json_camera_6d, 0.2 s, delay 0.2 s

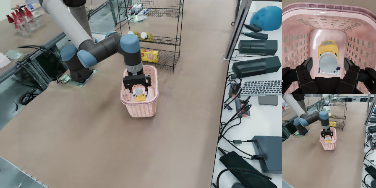R -11 -19 828, 11 66 74, -99 10 6, 66. Camera 763, -11 -66 -75
{"arm": {"position": [-0.011, -0.019, 0.828], "rotation": [0.036, 0.746, -0.665, -0.993, 0.102, 0.062], "gripper": 0.066}}

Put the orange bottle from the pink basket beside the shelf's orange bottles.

{"arm": {"position": [-0.011, -0.017, 0.833], "rotation": [0.045, 0.745, -0.665, -0.992, 0.110, 0.055], "gripper": 0.022}}
